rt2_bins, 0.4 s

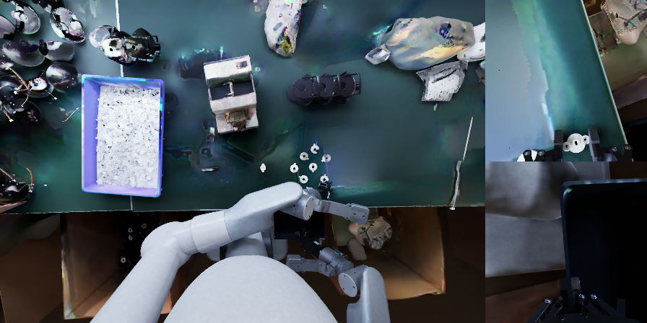R -30 -193 -58, 10 42 -90, 99 0 11, 3. L 145 -274 15, -11 -63 -77, -98 17 0, 26. Camera 329 2 734, -9 1 -100, -2 -100 -1

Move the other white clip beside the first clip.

0 128 128 128 128 128 128 255 138 174 145 128 128 128 255
